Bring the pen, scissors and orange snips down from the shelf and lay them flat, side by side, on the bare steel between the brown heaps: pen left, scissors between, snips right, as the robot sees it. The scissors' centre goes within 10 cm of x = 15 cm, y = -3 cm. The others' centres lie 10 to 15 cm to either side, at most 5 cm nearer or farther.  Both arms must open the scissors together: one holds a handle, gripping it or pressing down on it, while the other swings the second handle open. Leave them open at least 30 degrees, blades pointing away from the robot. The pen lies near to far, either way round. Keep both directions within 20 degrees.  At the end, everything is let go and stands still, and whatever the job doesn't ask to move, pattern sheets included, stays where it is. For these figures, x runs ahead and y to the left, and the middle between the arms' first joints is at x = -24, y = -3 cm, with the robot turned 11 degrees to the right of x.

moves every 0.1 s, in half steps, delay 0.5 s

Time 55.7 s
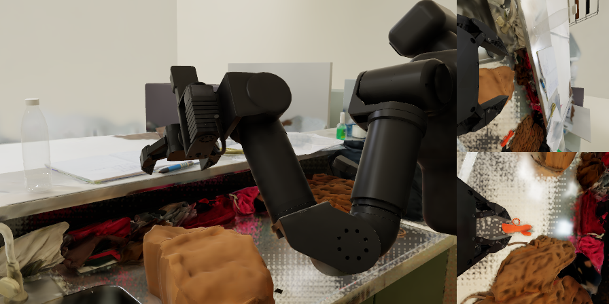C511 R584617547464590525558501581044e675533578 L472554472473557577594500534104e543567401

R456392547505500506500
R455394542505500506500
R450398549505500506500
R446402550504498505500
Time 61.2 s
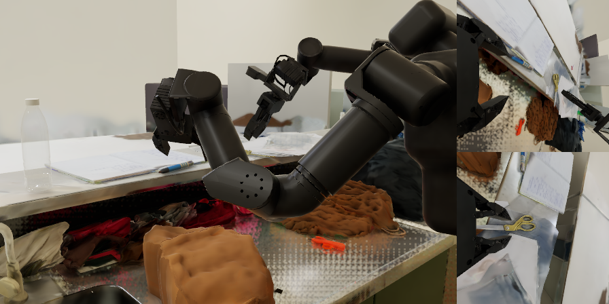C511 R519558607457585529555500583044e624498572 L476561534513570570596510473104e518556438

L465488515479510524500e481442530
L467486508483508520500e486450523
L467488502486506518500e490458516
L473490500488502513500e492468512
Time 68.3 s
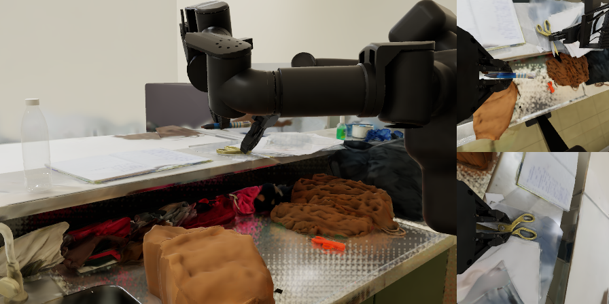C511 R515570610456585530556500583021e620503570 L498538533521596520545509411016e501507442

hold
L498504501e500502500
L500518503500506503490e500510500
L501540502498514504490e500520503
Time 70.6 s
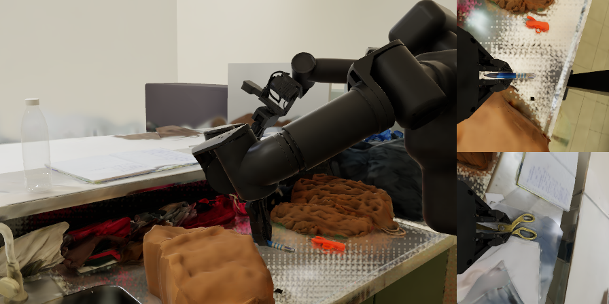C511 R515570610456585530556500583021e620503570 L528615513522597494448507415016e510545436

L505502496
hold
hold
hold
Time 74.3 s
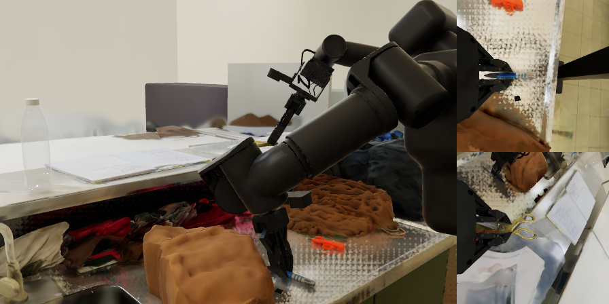C511 R537560589451587504509501600021e644498580 L538629502527596489435510424016e513550433

R530504458502462499490
R525506462503462497490
R524508460503462497490
R519510462503462497490
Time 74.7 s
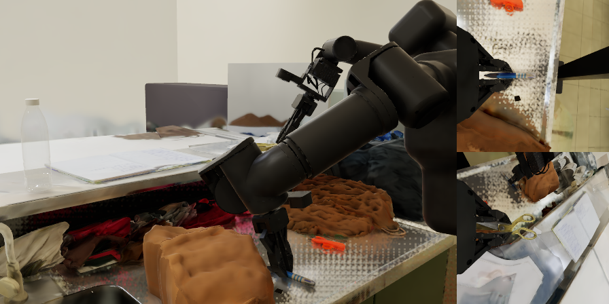C511 R544560582452588494489501599021e651497582 L539629502527596489435510424016e513550433

R518514466503464497490
R515514466503464497490
R515516466503462497490
R511518467503462497490e493510501
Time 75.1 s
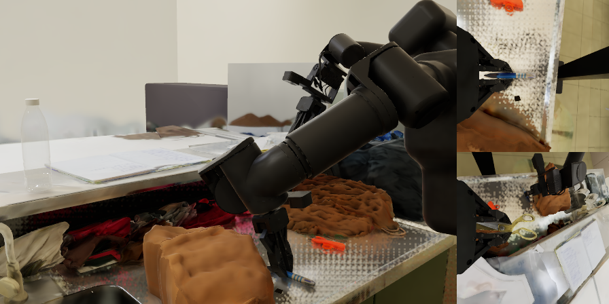C511 R549562574457589483464501593021e655496582 L539629502527596489435510424016e513550433

R508520466503462497490e487512501
R505522463503462497490
R506522465505464496490
R503522468503464497490
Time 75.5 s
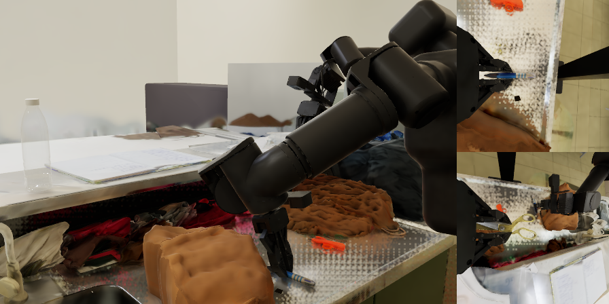C511 R553566566465590474440500580021e656495582 L539629502527596489435510424016e513550433

R502522469503462497490
R502526469505462496490
R501526467504464499490
R499526469504464499490e473524497
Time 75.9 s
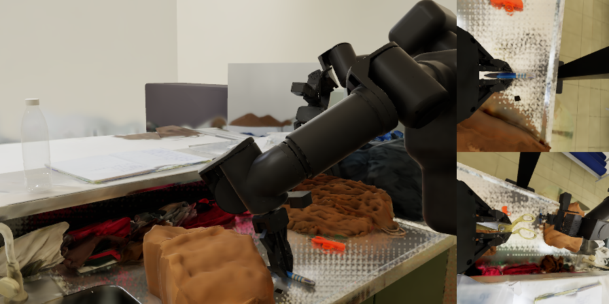C511 R555570560476592468420500560021e653497582 L539629502527596489435510424016e513550433

R500526470504462499490e469526495
R498524464503462500490
R501524467504464499490
R502528469504464499490
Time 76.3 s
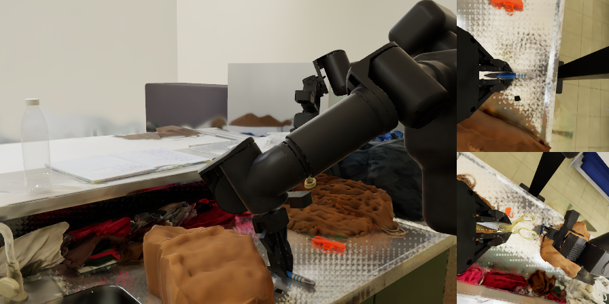C511 R556575552488593466405500532021e647498581 L539629502527596489435510424016e513550433

R501530467504462499490
R501532467504462499490
R499532466504462502490
R499536466504462502490e467532487
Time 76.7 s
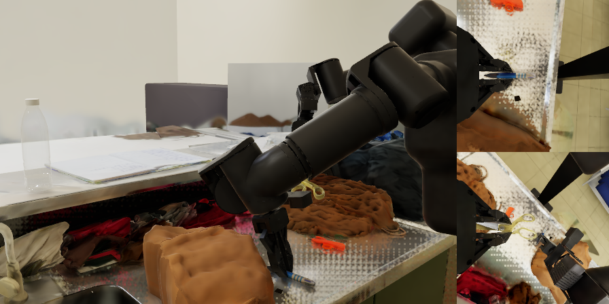C511 R556581546498595468400500505021e641502580 L539629502527596489435510424016e513550433

R501540467503462500490e464536484
R500546460501464502490
R498550462504464502490
R500556460503464500490
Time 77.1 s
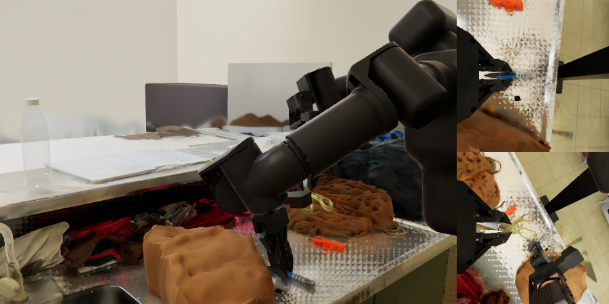C511 R556586540506596471402500480021e634505578 L539629502527596489435510424016e513550433

R500562463501464502490
R500542476501478502490e480540483
R500544479500484500490e485546483
R497556473498480501490
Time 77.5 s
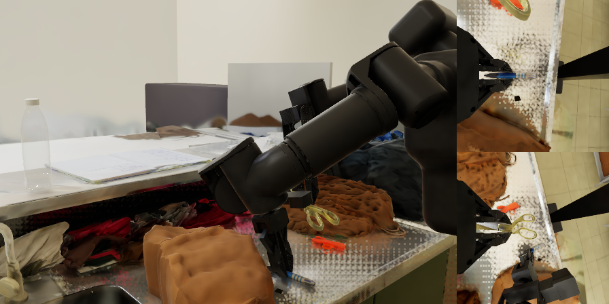C511 R556595534512597477411500454021e627511574 L539629502527596489435510424016e513550433

R499558472498480501490
R501554483500490500490
R500548494
R503542497e502544487
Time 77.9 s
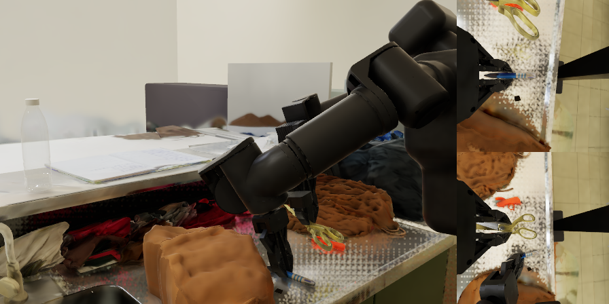C511 R556607528515597483424501435021e619518569 L539629502527596489435510424016e513550433

R502534499e504542489
R501528492
R500524497
R500518497
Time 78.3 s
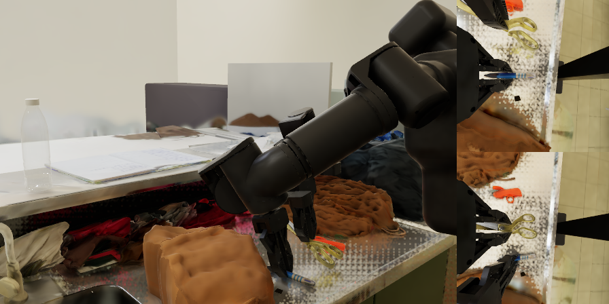C511 R556617525516598485430500428021e616525565 L539629502527596489435510424016e513550433

R502516499
R502516499e503522492
R502516499e503526492
R502516496
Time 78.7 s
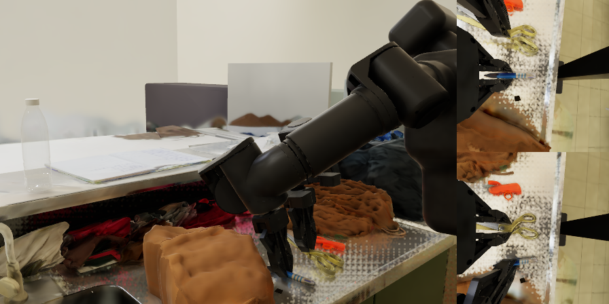C511 R556623525516597485430500428021e616531563 L539629502527596489435510424016e513550433

R500512497
R499506498
R502504499
R503504500
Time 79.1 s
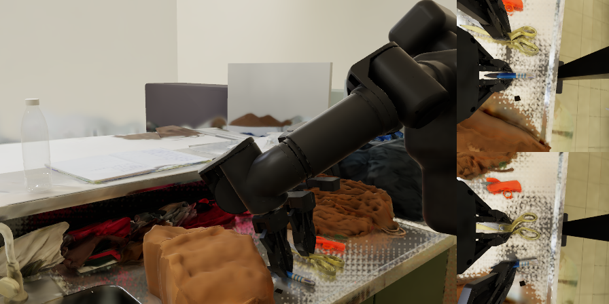C511 R556627525516597485431500428021e616533562 L539629502527596489435510424016e513550433

R502504499
R502504499
R503504500
R503504500
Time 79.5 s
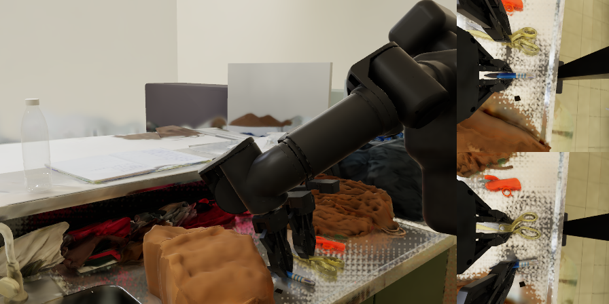C511 R556628524516597484431500428021e616535561 L539629502527596489435510424016e513550433

R502504499
R502504499500498500520
R503504500500498500520
R503504500500500500517
R500500500500500500507
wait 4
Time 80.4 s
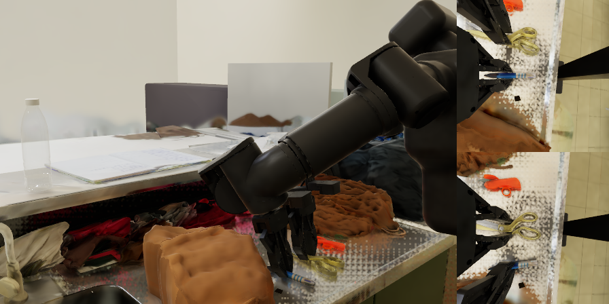C511 R556628524516597484431500428038e616535561 L539629502527596489435510424016e513550433

R491500511503504503500
R483502520505506506500
R477502525507508508500
R476502524507510508500
R479500521507508508500
R483500517505506506500e508510501
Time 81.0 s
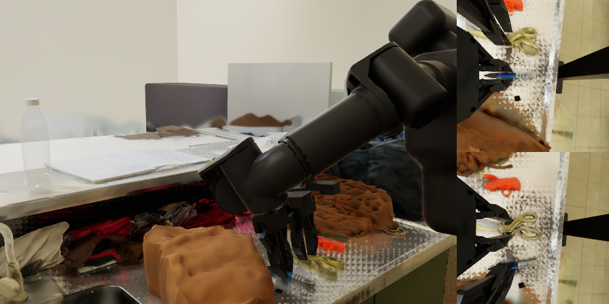C511 R556629524516598485431500428039e616535561 L539629502527596489435510424016e513550433

R489498509e507514499
R494500502501504502500
R491502508503504503500
R489500509503504503500
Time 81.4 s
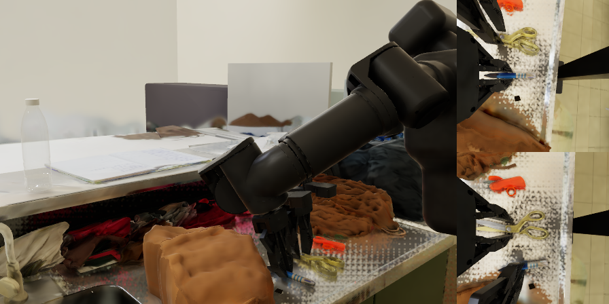C511 R552630529510599489426500432039e617535561 L539629502527596489435510424016e513550433

R489500512503506503500
R489500512503506503500
R492500507
R496500501
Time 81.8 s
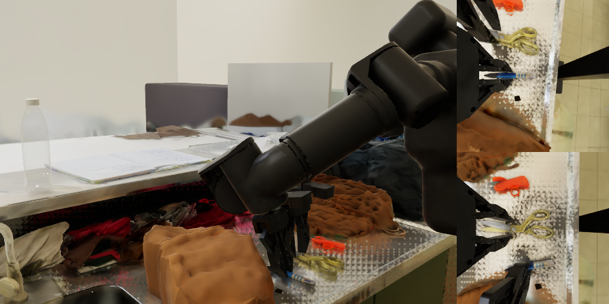C511 R550630532508599492425500434039e618536562 L539629502527596489435510424016e513550433

hold
hold
hold
hold
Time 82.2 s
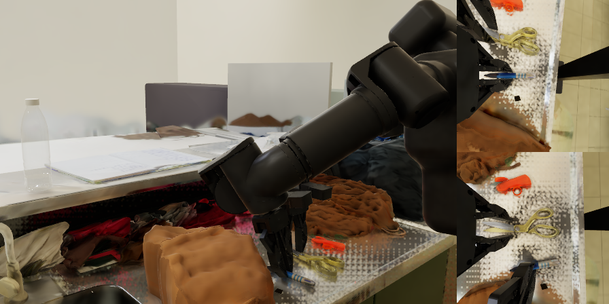C511 R548630534506600493423500436039e618536562 L539629502527596489435510424016e513550433

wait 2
R497498497500498500469
R496498495500496500469
R497498497500496500478
R501500502502498499492
R500500500500498500492
R500498500500500500492
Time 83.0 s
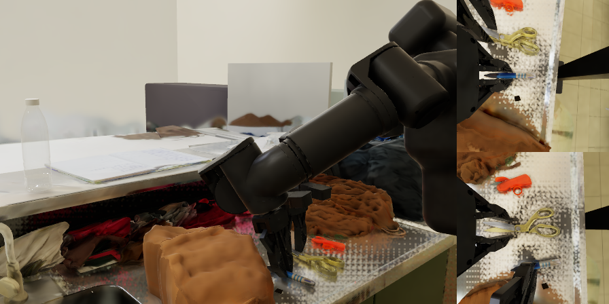C511 R548630534506600493423500437032e618536561 L539629502527596489435510424016e513550433

hold
hold
hold
hold
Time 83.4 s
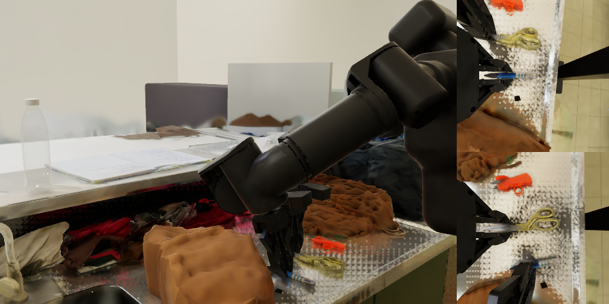C511 R547630533506600493424500435018e617536561 L539629502527596489435510424016e513550433

R501500502500500500523 L498500501500500500521
R500500500500500500523 L500500500500500500521
R500500500500500500519 L500500500500500500517
R500500500500500500507 L500500500498500501507
hold
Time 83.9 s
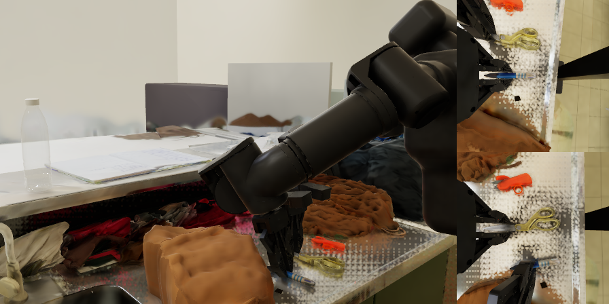C511 R547630533506600493424500435018e617536561 L539629502527596489435510424016e513550433

hold
hold
hold
R500496500 L500496500
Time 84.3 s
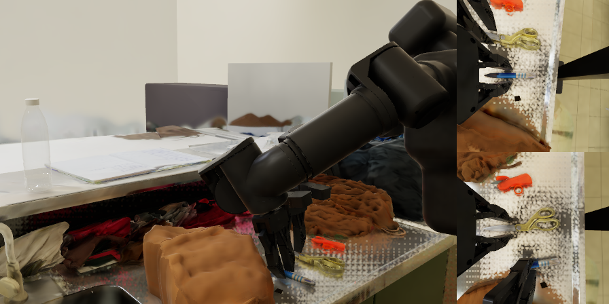C511 R547630533506600493424500435039e617536561 L538629502527596489435510424034e513550433

R500490500 L500492500
R517456480 L500460500
R532422461 L498430501
R519444470 L494450505
R503482492e510504505 L493482504e490482498
Re504510499 Le493488498
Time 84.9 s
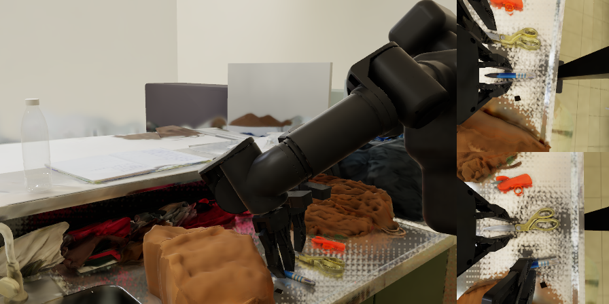C511 R548629533506600493424500435039e618535562 L539628502527596489435509425035e513549433

hold
hold
hold
hold
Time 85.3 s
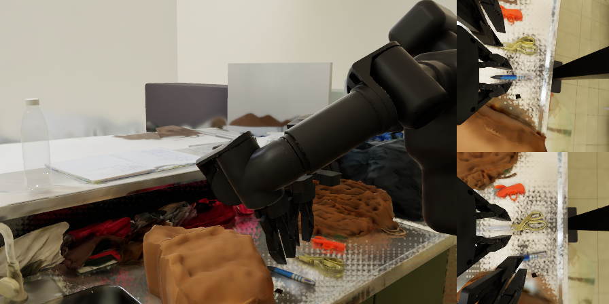C511 R552619528506600494424500435039e622534566 L539620502527596489435509424035e511546432

R509502492500500503461 L508502503506498498465
R519502486500500503461 L519502507510500496465
R524504482500500503472 L521504506510500499476
R524504482500500503492 L521502506510500499495
R527504482498498504500 L521502506511500498500
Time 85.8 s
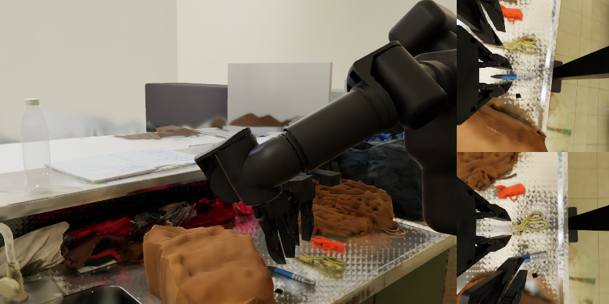C511 R552619528506600493424500435039e623534566 L538620502527596489435509424035e511545431

R525506483 L521502506511500498500
R519506488 L515502502507500499500
R519504486500500503500 L514502504507500499500
R522504486 L517502507509500498500
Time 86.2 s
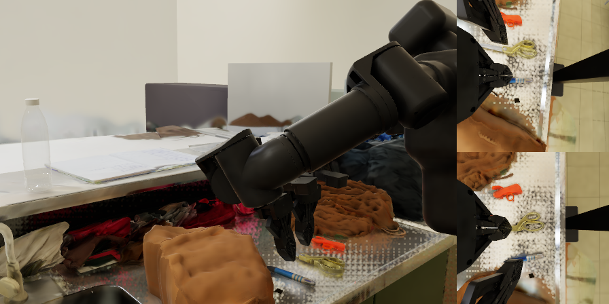C511 R556619525503600493424498435000e626536568 L543620504528596496435516425000e511546429

R527506482497500503500 L521502506510502496500
R527504482e527520503 L521504506511502498500
R527504482500500503500e527520503 L520504504511502498500
R524504479 L521502506511500498500
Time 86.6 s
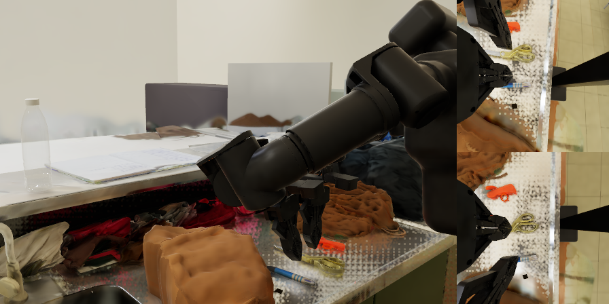C511 R559620522501600493424496435000e630537569 L546620506529596503436522427000e511546426

R518504487500500503500 L514502504507500499500
R518504487500500503500 L515502502506502498500
R522504483498500504500 L518502505509502498500
R527504482 L521502506511502498500
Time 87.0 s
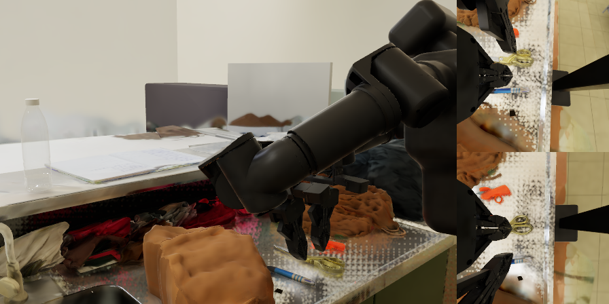C511 R565621519499600493425494434000e635539571 L550620507531594511435529430000e512546424

R527506482498500501500 L521502506511500498500
R527506482500500503500 L520502504509500498500
R528506481498500504500 L522502504509502498500
R521504484 L514502504507502499500
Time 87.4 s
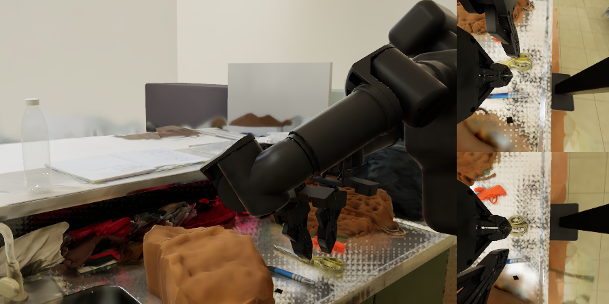C511 R568621516495600492425492434000e638541571 L554621509532593516435535432000e513547421

R518506487 L514506504507502499500
R516510488500500503500 L515510508509502498500
R521512487 L518510505507502496500
R521510487 L517510504506500498500
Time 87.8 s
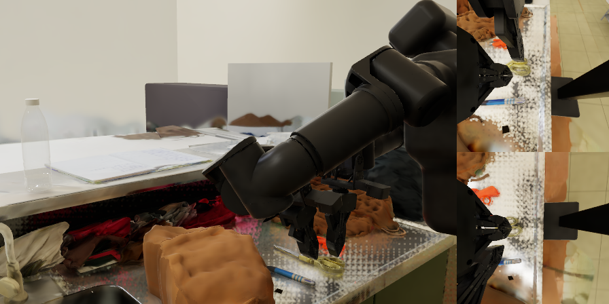C511 R572621513493599492425490434000e642542572 L558621510534591523435540435000e513547419

R516508488 L515510505506500498500
R515508490498500501500 L515508505506502498500
R513508491 L512508505
R513508491 L511506504504502499500
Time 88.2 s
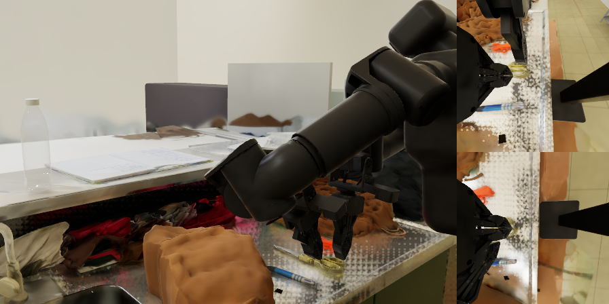C511 R576623510491599491426488434000e645544572 L561622512536589528435545439000e514548418

R512508492500500503500 L511506504
R507506496 L507506499
R506508498 L506506500
R502508499 L503508500
